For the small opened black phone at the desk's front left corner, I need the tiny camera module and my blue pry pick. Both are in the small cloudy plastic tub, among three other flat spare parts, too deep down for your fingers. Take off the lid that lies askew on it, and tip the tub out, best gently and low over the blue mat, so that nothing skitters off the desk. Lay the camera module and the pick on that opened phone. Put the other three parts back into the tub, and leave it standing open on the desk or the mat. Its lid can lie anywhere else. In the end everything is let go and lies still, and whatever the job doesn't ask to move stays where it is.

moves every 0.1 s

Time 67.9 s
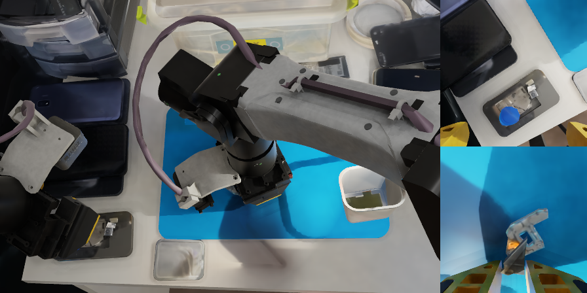C564 R489675318501600500462501593016 L433648305519592533585502447069

R501502501 L504487504503503497500
R501502500 L504488504502502497500
R501502500 L503488504502502498500
R501502501 L503488505502502498500
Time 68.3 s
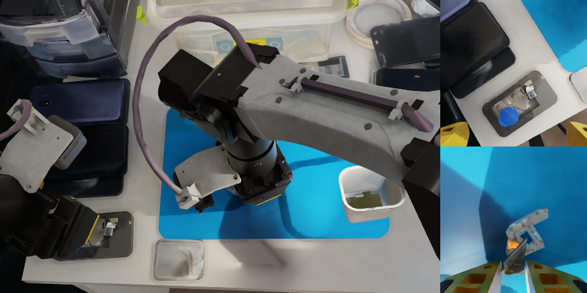C564 R489675318501600500462501592016 L433647305520592533584501446069

R501502500 L503491504502501498500
R501502501 L502496502
R501502501
R501502501
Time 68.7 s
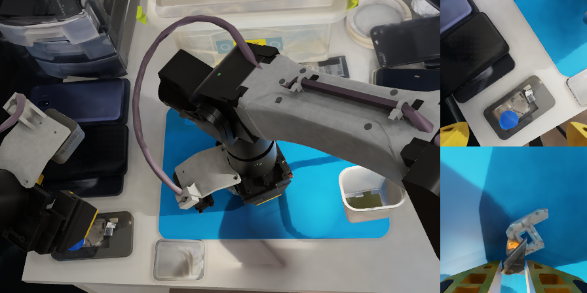C564 R489675318501600500462501592016 L434645306522591535583501445069

R501502501
R501502500
R501502501
R499486503502501503500
R496470505505501506500
R500451504506502508500
R504433504507503509500
R519420499505505506500
